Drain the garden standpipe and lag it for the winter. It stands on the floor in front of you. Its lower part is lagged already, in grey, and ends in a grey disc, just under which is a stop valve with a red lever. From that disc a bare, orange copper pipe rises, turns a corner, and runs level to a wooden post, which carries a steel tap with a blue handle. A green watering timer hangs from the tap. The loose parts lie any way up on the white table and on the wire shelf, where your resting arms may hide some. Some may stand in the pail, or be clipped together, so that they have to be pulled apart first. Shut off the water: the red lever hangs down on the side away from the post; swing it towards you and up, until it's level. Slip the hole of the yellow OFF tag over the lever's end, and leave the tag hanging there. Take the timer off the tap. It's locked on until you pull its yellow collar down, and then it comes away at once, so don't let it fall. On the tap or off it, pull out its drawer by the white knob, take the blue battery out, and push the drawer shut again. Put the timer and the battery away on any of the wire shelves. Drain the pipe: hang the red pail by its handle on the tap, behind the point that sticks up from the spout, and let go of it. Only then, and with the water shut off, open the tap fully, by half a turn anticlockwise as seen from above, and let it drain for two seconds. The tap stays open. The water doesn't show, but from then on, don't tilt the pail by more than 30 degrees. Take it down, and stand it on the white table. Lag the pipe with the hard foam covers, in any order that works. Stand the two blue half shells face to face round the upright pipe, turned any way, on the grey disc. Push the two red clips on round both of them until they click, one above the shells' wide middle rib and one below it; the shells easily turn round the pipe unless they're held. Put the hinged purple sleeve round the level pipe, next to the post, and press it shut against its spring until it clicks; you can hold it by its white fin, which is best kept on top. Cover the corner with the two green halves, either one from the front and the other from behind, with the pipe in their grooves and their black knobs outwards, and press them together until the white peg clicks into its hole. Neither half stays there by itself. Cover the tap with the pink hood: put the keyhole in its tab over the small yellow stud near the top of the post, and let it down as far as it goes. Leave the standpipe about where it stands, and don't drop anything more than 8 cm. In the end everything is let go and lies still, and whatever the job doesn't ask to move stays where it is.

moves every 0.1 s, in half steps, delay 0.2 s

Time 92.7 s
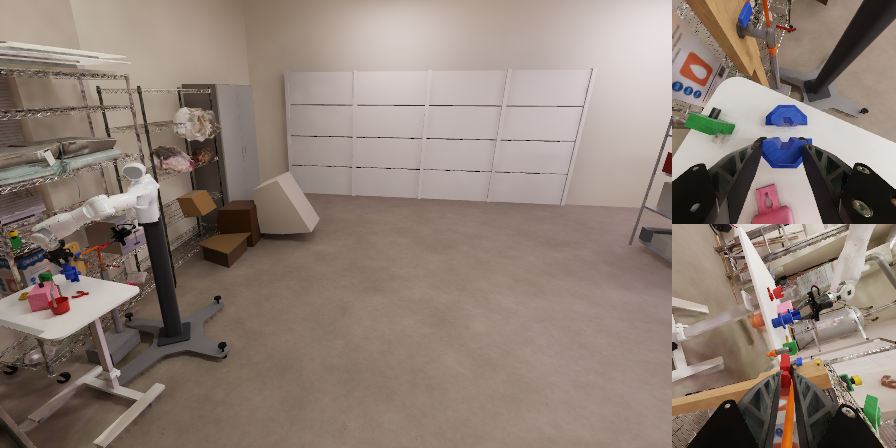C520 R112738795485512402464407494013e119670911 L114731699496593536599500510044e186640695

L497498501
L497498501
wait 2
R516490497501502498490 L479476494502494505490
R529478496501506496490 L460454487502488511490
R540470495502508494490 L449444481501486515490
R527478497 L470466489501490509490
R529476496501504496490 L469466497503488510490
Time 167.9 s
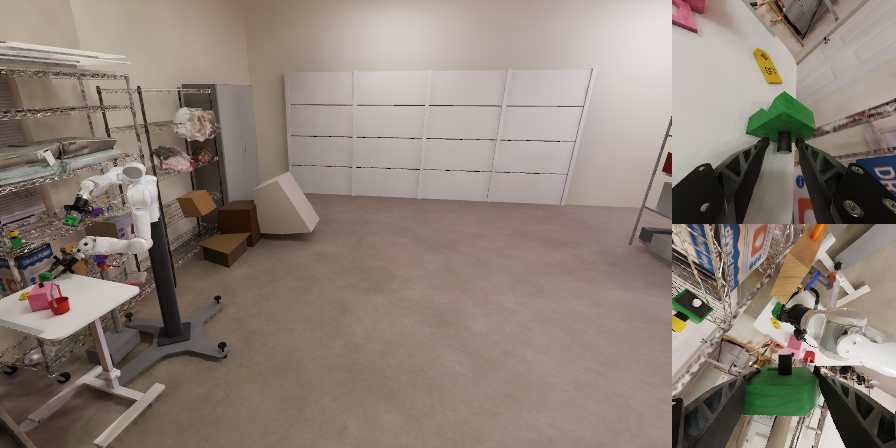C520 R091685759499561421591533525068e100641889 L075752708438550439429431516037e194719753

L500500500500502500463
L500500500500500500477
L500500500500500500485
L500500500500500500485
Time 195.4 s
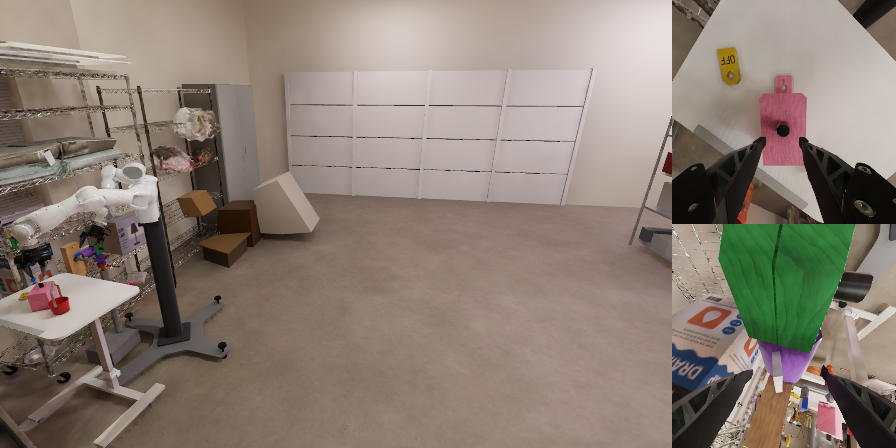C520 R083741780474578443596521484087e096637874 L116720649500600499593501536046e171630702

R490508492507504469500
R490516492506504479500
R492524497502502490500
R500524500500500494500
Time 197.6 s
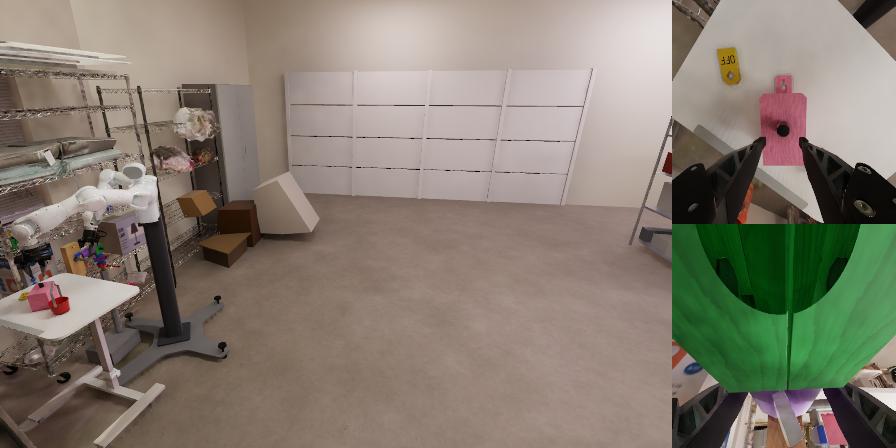C520 R082751778496585447598493481068e094642870 L116720649500600499593501536046e171630702

hold
hold
R500502500500500500493
R500502500500500500493
R500504500500500500490
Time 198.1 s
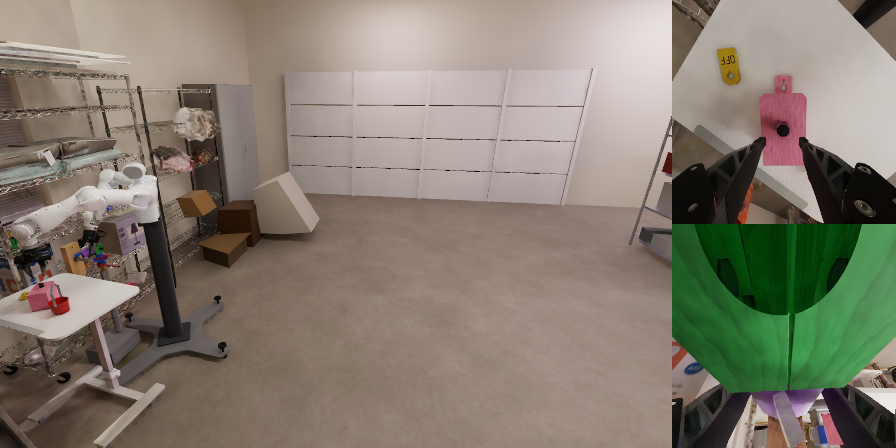C520 R082751778496585447598492481065e094643870 L116720649500600499593501536046e171630702

R498504499500500500493
R500506500500500500491
R500506500500500500493
R500506500500500500491
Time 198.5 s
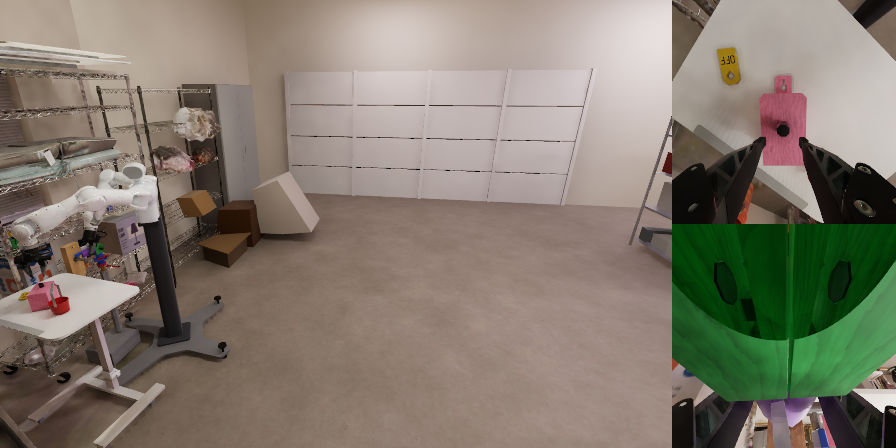C520 R082752778496585447598492481054e094643870 L116720649500600499593501536046e171630702

R500506500500500500493
R500506500500500500489
R500504500500500500491
R501502498500500500460
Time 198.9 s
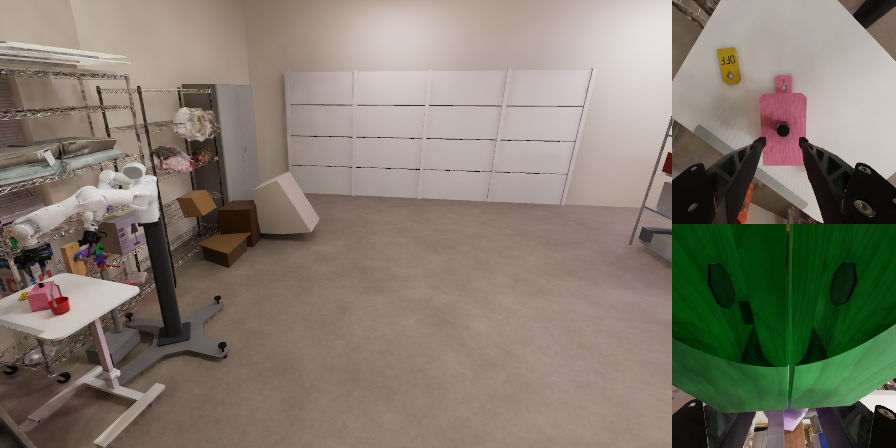C520 R082753778497585447598492481044e094644870 L116720649500600499593501536046e171630702

R501502498500500500460
R500502500500500500460
hold
hold
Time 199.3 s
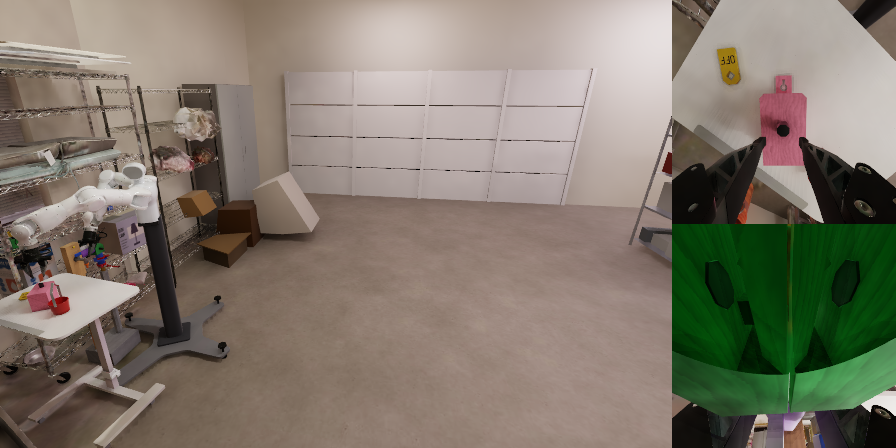C520 R082753778496585447598492481044e094644869 L116720649500600499593501536046e171630702

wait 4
R500502500500500500523 L497526501
R500502500500500500523 L496552501499498497500
R500500500500500500519 L497554503
L496542501
R499484508 L498534499
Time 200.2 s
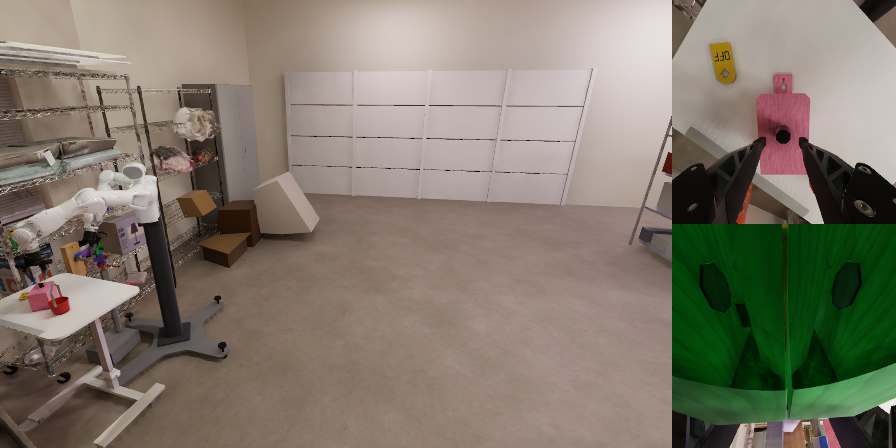C520 R082753778497585447598492481065e094643870 L116728650501600498593499536046e169634702

R500470517 L500530500
R505456527 L497516501
R509446533 L497506501
R508440537 L497500501499500502460
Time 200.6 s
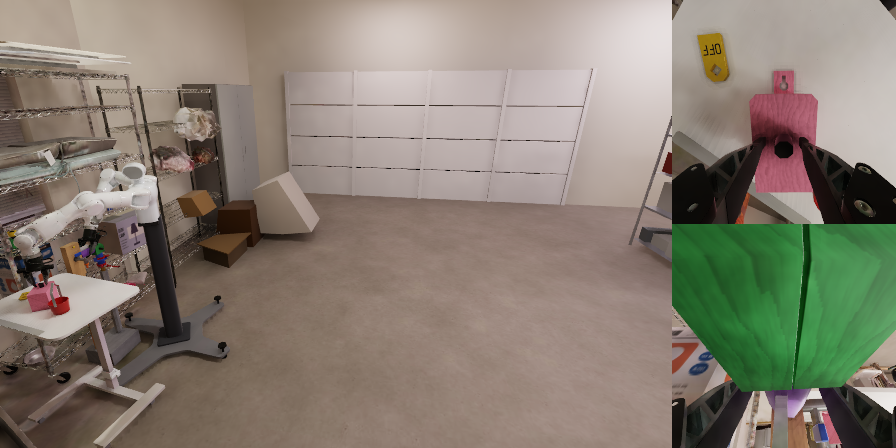C520 R082749780496585447598492481065e095641873 L116733649501600498593499537046e167637702

R507444534 L497500501499500502460
R505464521 L502502501500498500468
R505486508 L503502499501498498481
R506498502 L503502499500500500481
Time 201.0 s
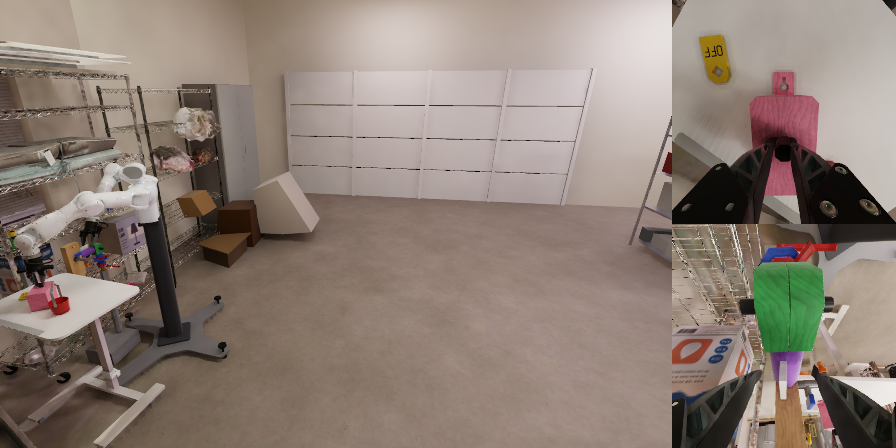C520 R082737787496585447598492481065e099634882 L115733650501600498593500536020e167637702

L502500501500500500481
hold
hold
hold
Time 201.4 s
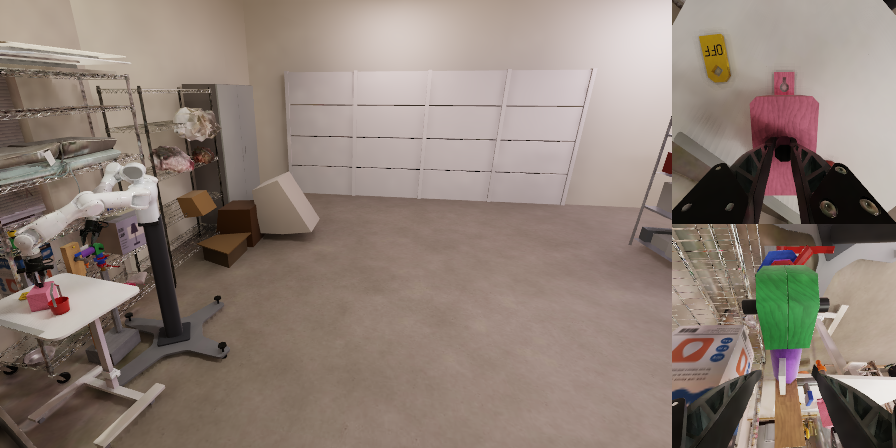C520 R083737788496585447598492481065e099633883 L115733650501600498593500537020e167637702

L500482500
L500468500
L494464498
L498480499
L498482499
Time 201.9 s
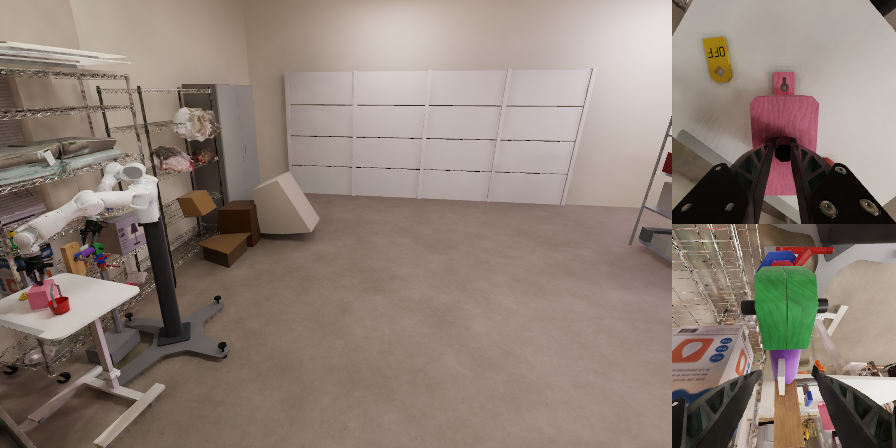C520 R083737788496585447598492481065e099633883 L115729650501600498593500537020e168635702

L498480499e498484506
L496478499
L496482501
L495482502
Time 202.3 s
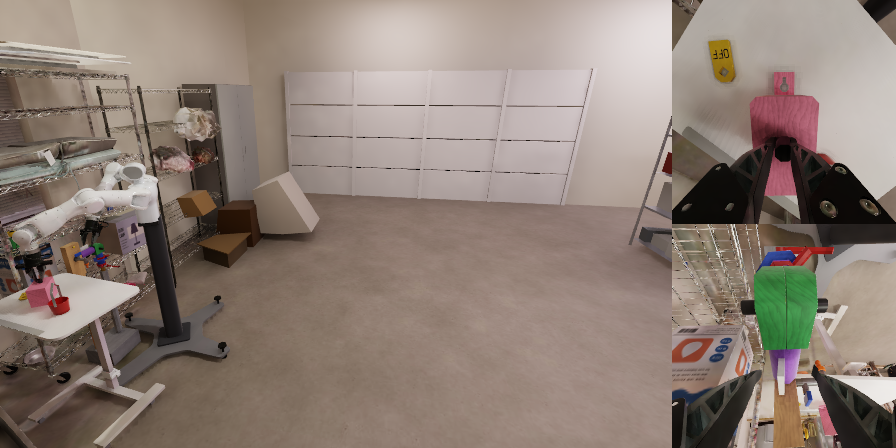C520 R083737788496585447598492481065e099633883 L116726649501600498593499538020e168633702

L496482501
L496482499
L496488499
L496494501
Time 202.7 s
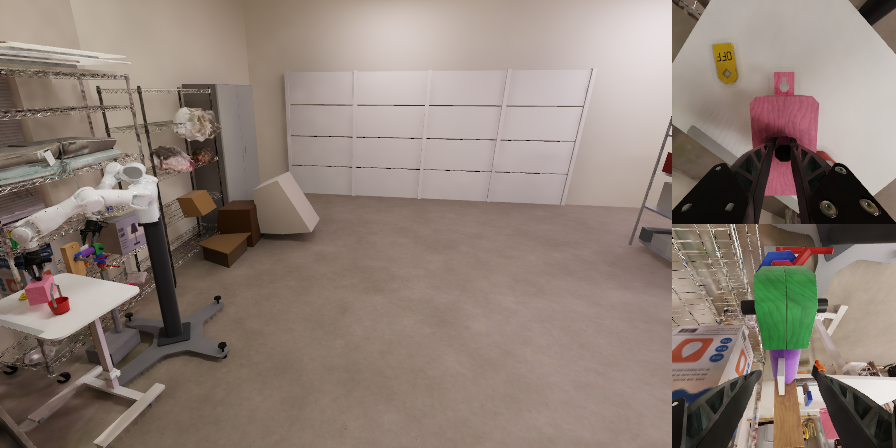C520 R083737788496585447598492481065e099633883 L116723650501600498593499537020e169631702

L496496499
L496496499
L496496499
L496496501
L497496501
L498498499
hold
